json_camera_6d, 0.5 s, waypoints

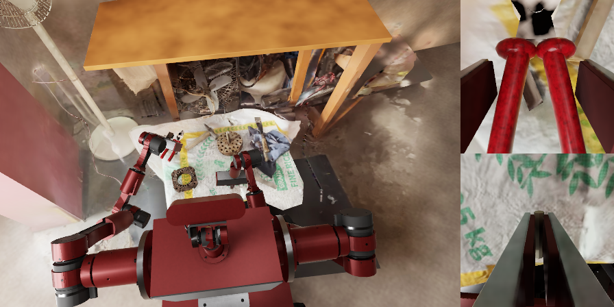R 7 157 1292, -7 44 90, 99 -7 11, 4. L -298 -51 1405, 24 5 97, 91 34 -24, 51. Camera 1256, -3 -51 -86
{"right": {"position": [0.007, 0.157, 1.292], "rotation": [-0.106, -0.896, 0.430, 0.992, -0.067, 0.107], "gripper": 0.004}, "left": {"position": [-0.298, -0.051, 1.405], "rotation": [0.343, -0.939, -0.039, 0.909, 0.342, -0.237], "gripper": 0.051}}

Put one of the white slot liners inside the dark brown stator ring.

{"right": {"position": [-0.181, 0.120, 1.320], "rotation": [-0.317, -0.919, 0.235, 0.920, -0.237, 0.311], "gripper": 0.000}, "left": {"position": [-0.298, -0.051, 1.405], "rotation": [0.343, -0.939, -0.038, 0.909, 0.342, -0.237], "gripper": 0.010}}
